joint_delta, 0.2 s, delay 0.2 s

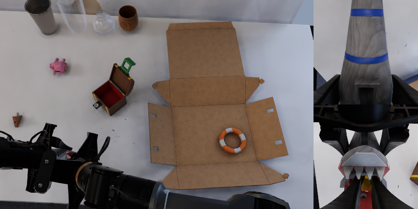R joints 71 111 -98 -18 49 2, 153 193 191, 35 47 -81, 94 -19 30, 11. L joints 17 64 -33 -35 66 -40, 181 247 125, 19 -45 -87, 94 -18 29, 54. Camera -3 3 857, 44 1 -90, 5 -100 2

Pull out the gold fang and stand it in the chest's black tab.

R513368648490490518489 L500500500500499500484
